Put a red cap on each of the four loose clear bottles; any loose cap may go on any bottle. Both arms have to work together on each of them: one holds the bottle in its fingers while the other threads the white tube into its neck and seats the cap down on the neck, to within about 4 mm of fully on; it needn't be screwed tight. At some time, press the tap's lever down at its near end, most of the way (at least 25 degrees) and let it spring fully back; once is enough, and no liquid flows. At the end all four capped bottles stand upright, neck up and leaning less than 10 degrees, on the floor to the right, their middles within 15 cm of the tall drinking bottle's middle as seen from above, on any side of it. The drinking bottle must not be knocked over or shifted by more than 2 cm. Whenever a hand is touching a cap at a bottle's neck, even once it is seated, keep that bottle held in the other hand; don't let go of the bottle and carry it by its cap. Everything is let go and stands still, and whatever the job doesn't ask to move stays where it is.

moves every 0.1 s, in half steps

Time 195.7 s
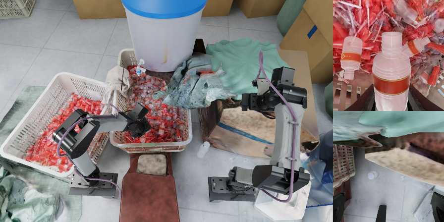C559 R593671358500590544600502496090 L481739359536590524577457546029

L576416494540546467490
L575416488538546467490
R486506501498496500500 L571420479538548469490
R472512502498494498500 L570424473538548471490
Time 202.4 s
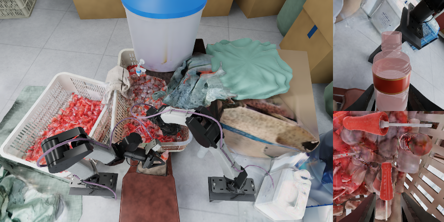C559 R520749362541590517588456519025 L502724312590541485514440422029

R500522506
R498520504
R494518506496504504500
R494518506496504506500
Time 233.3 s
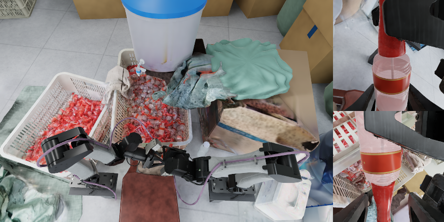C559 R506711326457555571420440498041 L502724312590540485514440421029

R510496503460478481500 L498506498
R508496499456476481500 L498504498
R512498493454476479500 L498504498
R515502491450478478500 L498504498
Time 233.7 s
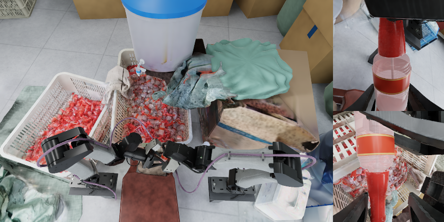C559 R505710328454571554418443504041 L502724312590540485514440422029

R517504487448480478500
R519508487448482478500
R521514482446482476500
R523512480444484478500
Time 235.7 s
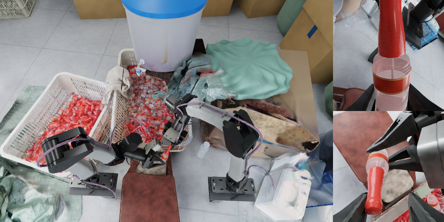C559 R505713327459576449416490553041 L502724312590541485515439422029

R518478477471504494500
R517478481479502494500
R519480483481502493500
R521484484483502493500
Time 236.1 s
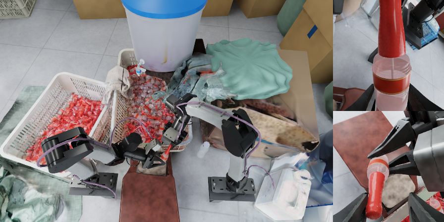C559 R505712326458573446417492555041 L502724312590541485515439422029

R521484484485500493500
R519488487485500493500
R517490485487500493500
R513496485489500493500
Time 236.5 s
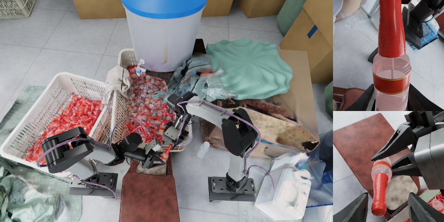C559 R506710326458571443417495555041 L502724312590541485515439422029

R511498487494500494500
R508500493
R504500496
hold
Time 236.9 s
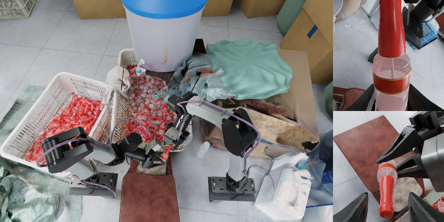C559 R507710325459570442417498555041 L502724312590541485515439422029

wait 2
R500508498
R498514494
R498512494
R494514496504500502484
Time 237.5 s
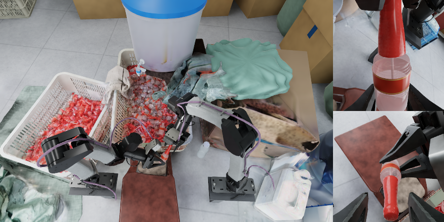C559 R508711324460570441417499555038 L502724312590541485514439422029

R492514499504502502484
R492514499504502502491
R490508499504500502474
R490504499506500504474
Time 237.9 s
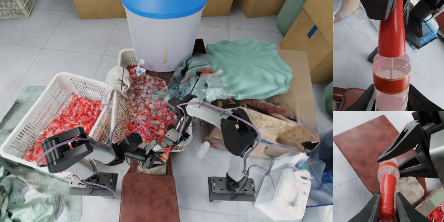C559 R508712324459570441417498556015 L502724311590541484514439422029

R496504498504500500486
R494504498504500500486
R494504496504500500486
R494506494
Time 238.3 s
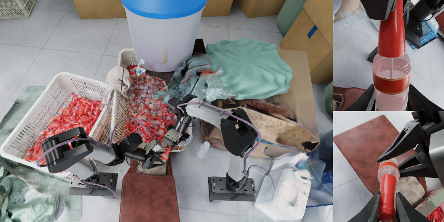C559 R508713324459570441417499556015 L502725311590541484514439422029

R492508495
R491508493 L500498504
R492506495486532473490 L502496504
R494504494466564446490 L502494504
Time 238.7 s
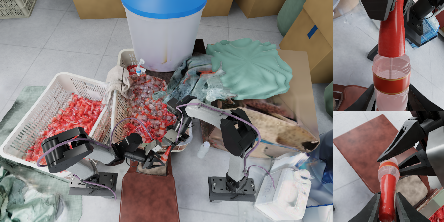C559 R507714323459570441422506562015 L501725311589543483515438423029

R494502496450590424490 L504492506504498496490
R494502496443604412490 L504492506504498496490
R494500496438612404490 L504492506504498496490
R500500500500500500490 L504492506
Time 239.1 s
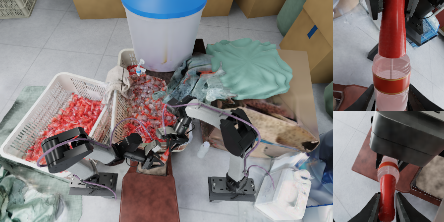C559 R508713322461570441462547580015 L501726310589542483514439422029

R500500500500500500490 L504492506
R500500500505492508490 L505492508
L504492506
L504492504
R500500500500502498528 L504494504
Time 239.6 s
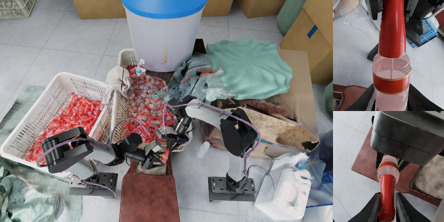C559 R508713322460570441460545580017 L501725311589542483514439422029

R502496502500500498528 L504494504
R500498502498504500534 L502496504
R498498500496508502513 L491514491494502506490
R492504497489518509507 L487526487491504513490
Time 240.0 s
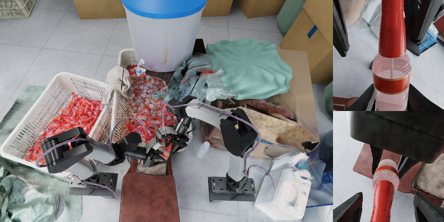C559 R508714322460569440462547579053 L504721313592537488512442419029

R486506495485528515500 L485528485491504513490
R477506494484536521500 L487528487491504513490
R468498500486542529500 L489524487493502511490
R462494507488542531500 L491518489493502509490
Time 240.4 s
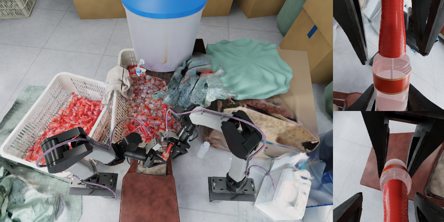C559 R508718316449560439474557578053 L503723313591540487514441420029

R461492513492540531500 L493512490494502506490
R461488519496532528500 L493508492
R463486521498528526500 L498504494
R465484519500526526500
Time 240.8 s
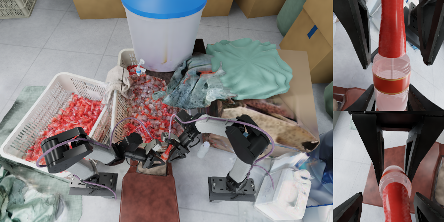C559 R506720315436553445483561578053 L502725312590542485515440422029

R471486516500524524500
R473484516502522524500
R469482520504520524500
R473478520508514521500
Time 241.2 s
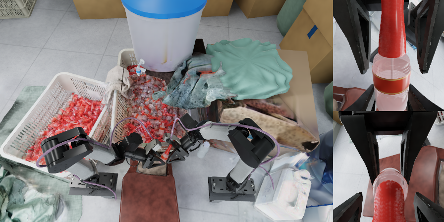C559 R505722314428548450490564576053 L502725312590542485515440422029

R475476520509508517500
R477474518511502517500
R481476513511500515500
R485478511511500513500
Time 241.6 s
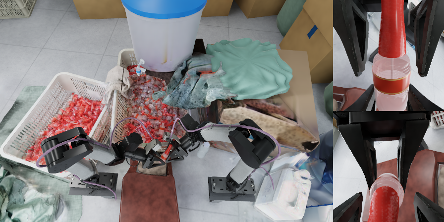C559 R504721315425546452491564576053 L502725312590542485515440422029

R487478509511498513500
R491482509509498511500
R494488504507498508500
R496494504504500504500
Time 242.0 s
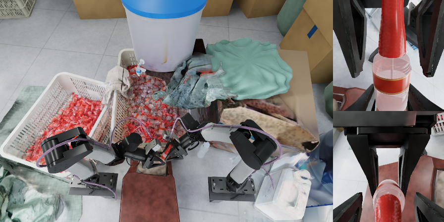C559 R502719316423544454488561578053 L502725312590542485515440422029

R498496502
hold
hold
hold
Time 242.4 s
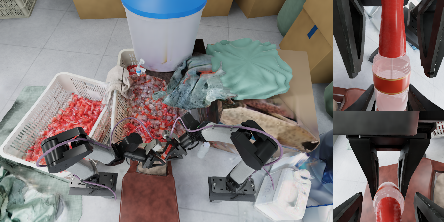C559 R502719316423544454487560579053 L502724312590541485515440422029

hold
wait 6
R502504500498500498480
R502504500498500498480
R502504500498500498460
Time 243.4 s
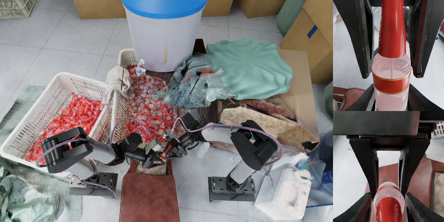C559 R502719316423544454487560579032 L502724312590541485515440422029

R500504500498500500466
R500502500498500500471
R500502500498500500472
R500504500498498500472 L500500502502500500524
L500500502500500500524
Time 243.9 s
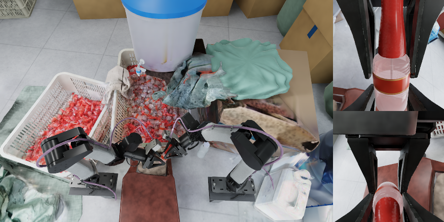C559 R502719316423544454487560579028 L502724312590541485515440422041

L488496503500500500522
L478492504
R498496502 L456484505
R496496502 L442482504
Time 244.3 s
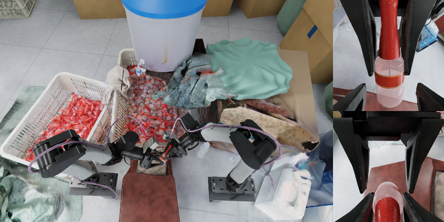C559 R502720316423544453487560579028 L499721314591539488515440421052

R505506492502500500490 L444490500498504504500
R513516483506500500490 L453502492497508508500
R530536468510500497490 L471516494493506513500
R543550457516500497490 L484518505491502513500
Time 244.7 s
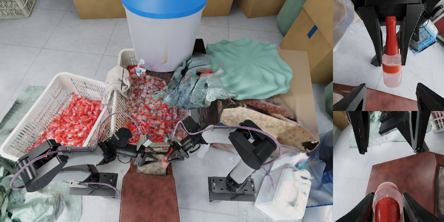C559 R506724312424545452488562577028 L493718315591539488515441421052

R545550458524500498490 L495512514493498511500
R546554472530502498490 L505502542495492512500
R545558486532504498490 L513494565497486514500
R548564494534508495490 L514494583497480516500
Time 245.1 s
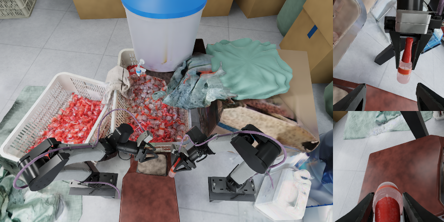C559 R514733304426550454489558581028 L494717321590543492522439424052

R534548503530506498490 L509500565499484514500
R535550517530510496490 L501514564498482520500
R536554529530514494490 L499520568498480524500
R550570528529518490490 L500520584500476526500
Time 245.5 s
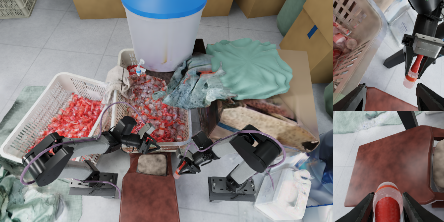C559 R521740304426556462494551586028 L495718331587549500534440427052

R544560521523514488490 L499516568502480522500
R542558531521516488490 L495526565502480524500
R542556545523518488490 L493532563500480528500
R552568550521522482490 L494536575502478530500
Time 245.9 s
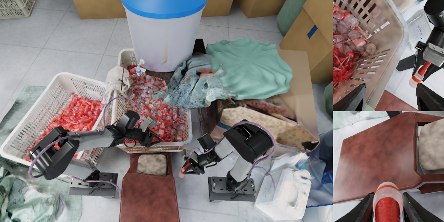C559 R528749308426562472505546588028 L495720341582557509546444431052

R543554537519514485490 L493528561502482526500
R543552539519514487490 L490532559504482526500
R547554542519516487490 L487536559502480528500
R560564548515520485490 L487542567504476530500
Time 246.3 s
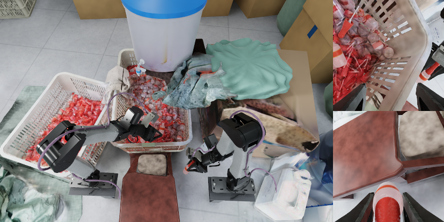C559 R535757313428567482517542589028 L495724349574565516558451435052

R547550535515514487490 L488532557504480526500
R543552541519510487490 L486534555504478524500
R540556549523510484490 L484536557502476524500
R548566554523512482490 L485542563502472526500
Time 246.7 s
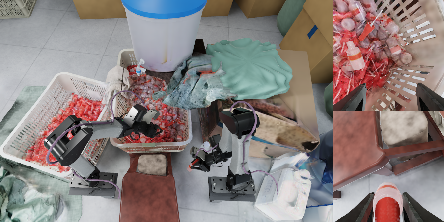C559 R541766319430571491526537589028 L494728356565572525568459439052

R540550545521510482490 L486534551502476522500
R535556539522510476490 L488540547500472524500
R533568536522514468490 L489550545500466524500
R532568526515514467490 L491550543498468524500
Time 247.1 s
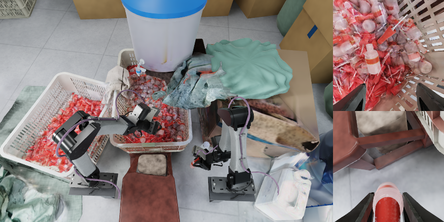C559 R546775323436577499533528590028 L493734362554577532579466448052

R531566534517520465490 L498566524498470524500
R528560546523524466490 L507574513498472522500
R529560544521528466490 L512582505498474520500
R531568542522530470490 L511578511499478516500
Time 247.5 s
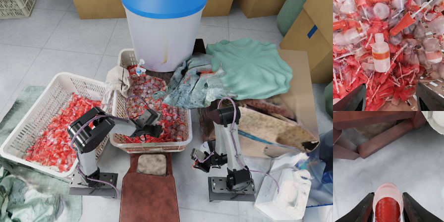C559 R549786325449585507542518589028 L494746362542584534587474458052

R530574550526534472490 L510568523503484508500
R526572548526532476490 L512554531504488504500
R521570542523526482490 L512534527506492502500
R515564545521522488490 L508514521506494502500
